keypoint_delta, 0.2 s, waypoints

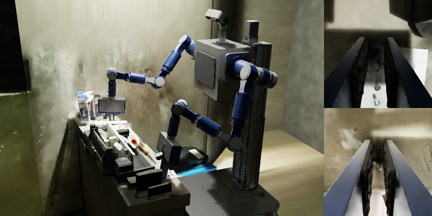R -295 828 1958, -5 100 -1, 100 5 3, 8. L 4 822 1397, -20 98 -7, -34 -1 94, 13. Camera 841, 0 34 94, 100 0 0

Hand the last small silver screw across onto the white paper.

R500500500504500500495500500 L500500500502500496499500504
